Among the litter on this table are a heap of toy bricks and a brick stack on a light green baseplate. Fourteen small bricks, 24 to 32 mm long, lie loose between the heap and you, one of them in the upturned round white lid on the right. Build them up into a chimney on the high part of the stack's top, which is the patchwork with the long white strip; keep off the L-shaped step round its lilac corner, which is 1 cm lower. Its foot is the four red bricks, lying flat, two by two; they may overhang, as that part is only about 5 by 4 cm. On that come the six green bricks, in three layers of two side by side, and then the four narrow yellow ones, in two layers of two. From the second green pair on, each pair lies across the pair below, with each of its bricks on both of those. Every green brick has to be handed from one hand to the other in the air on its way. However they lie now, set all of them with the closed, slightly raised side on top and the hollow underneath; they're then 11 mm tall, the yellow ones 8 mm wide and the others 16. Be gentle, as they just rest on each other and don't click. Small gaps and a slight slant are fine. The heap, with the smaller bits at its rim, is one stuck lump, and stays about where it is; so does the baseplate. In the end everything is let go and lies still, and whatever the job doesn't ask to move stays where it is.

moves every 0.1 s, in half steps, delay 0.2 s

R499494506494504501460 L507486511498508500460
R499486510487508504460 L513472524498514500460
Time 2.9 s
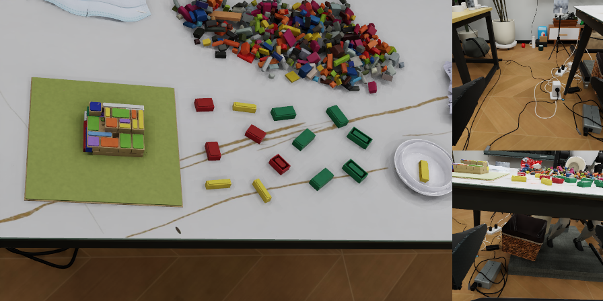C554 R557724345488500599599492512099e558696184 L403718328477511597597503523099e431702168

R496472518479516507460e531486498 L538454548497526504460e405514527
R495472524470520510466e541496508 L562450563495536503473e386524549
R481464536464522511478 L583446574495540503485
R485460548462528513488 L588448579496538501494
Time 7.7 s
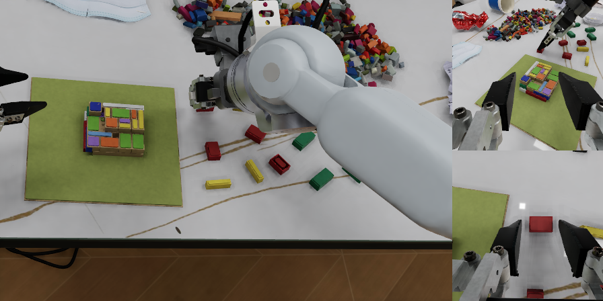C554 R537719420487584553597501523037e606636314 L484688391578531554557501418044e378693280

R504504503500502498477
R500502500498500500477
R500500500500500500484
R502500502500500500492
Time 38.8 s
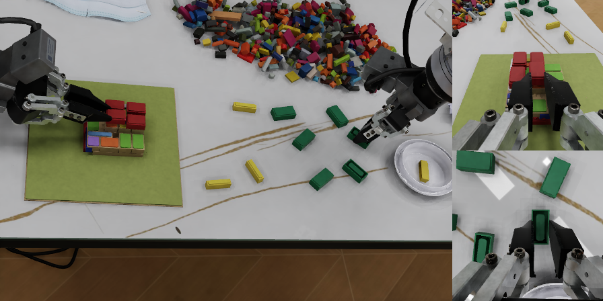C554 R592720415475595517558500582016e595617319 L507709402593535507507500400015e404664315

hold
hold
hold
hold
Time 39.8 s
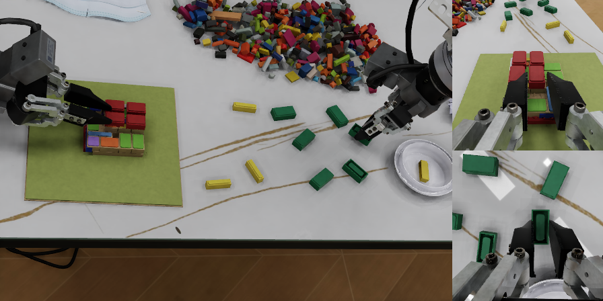C554 R592716415474595519557500582016e597616316 L507709402593535507507500400021e403664315

R461452493526498530490e575502424 L490470499
R447450487528498534490 L492460499487496492500
R431444488532496535490 L496452497476492485500
R425442486532496535490 L508450497463488477500
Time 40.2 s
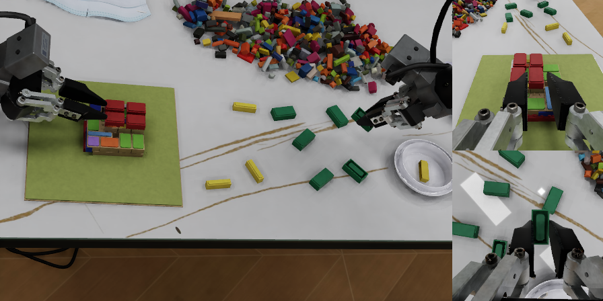C554 R587707414457584534558496581016e608616304 L505705402594534507509496400021e402663314

R424442483531496537490 L519450495453486471500
R422444481531496537490 L532454490450484469522e494548485
R422444481531496537490e548568432 L535452493450482469522e491554481
R418444481531496537490e538570443 L542450488450484467516
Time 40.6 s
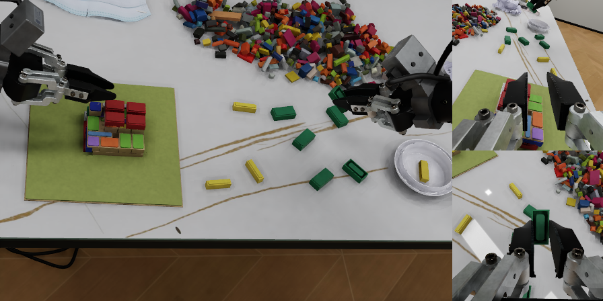C554 R573695412439561551558492581016e620623289 L508695402598518509516464408027e400667312

R422446481532498535490 L548450486450486467500
R420452479532496535490 L550454487450486467500
R422454479532496535490 L550456487450486467500
R428464478528498534490 L549458484450486469500
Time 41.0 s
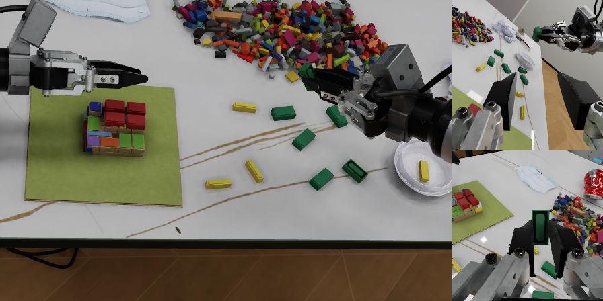C554 R558683410426529561560487579016e626634280 L516685402598499519513429431042e399678308

R430466478528498534490 L551458483450486469500
R440476480526496530490 L551460483452486467500e509542481
R446484482522496527490 L553462485452486467500e514540484
R459494488519498523490e489522537 L546474488459488474500
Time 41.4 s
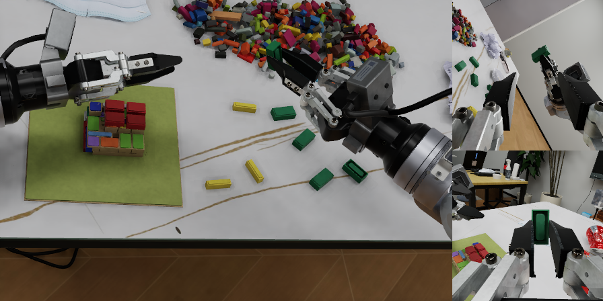C554 R545674406422496562562484577016e626637282 L525678401593487535500407463042e401689304

R467502489516498518490e501566510 L538478489465492477500
R481502493510500514490 L525486497476494483500
R490494499509502511490 L520492501486496488500
R496496501505500505490 L512496500493498495500
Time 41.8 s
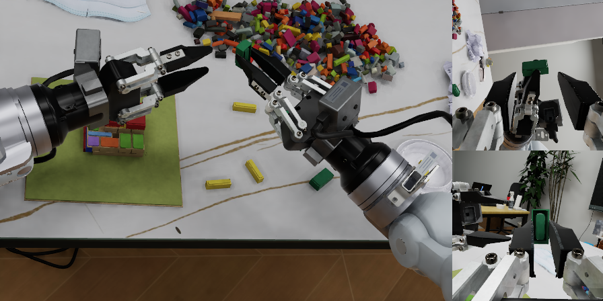C554 R538673404422479560563484576016e624642287 L532675401587483546487402488042e404695302

R502496502 L504496499
L500494500
L500496500
L500496500
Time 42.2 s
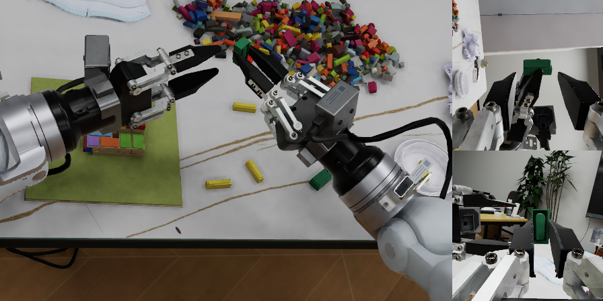C554 R538673404423476559563484575016e625648286 L534675401586482547485402491042e407696302

L500496500
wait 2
L513496506
L525494511500502500500
L526494514
L520500515
L515502510
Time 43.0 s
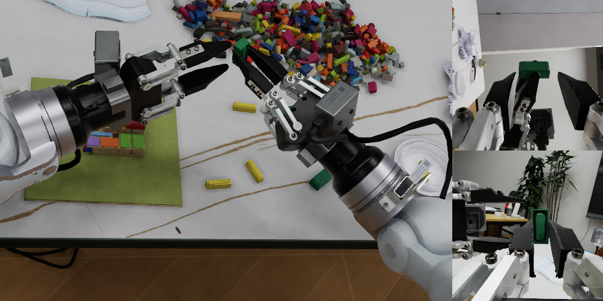C554 R538673404423476559563483576016e625648286 L537673402587482547484402491042e409696303

L509502505e502482512
Re501510494 L503502505502500502478e497484510
Re503510494 L499502504502500502478
L497504504500500500485
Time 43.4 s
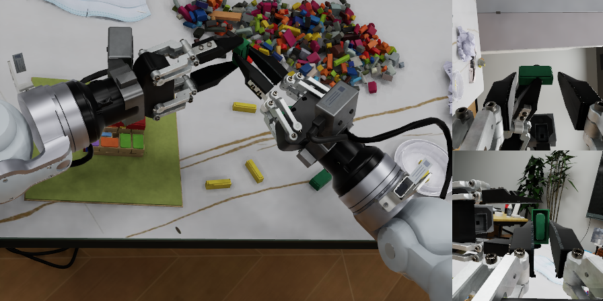C554 R537673404423476559563483576016e625649286 L540673403587482546485402491037e411694305

L498502502500500500491
L498500502500500500491
L498500502500500500491
hold
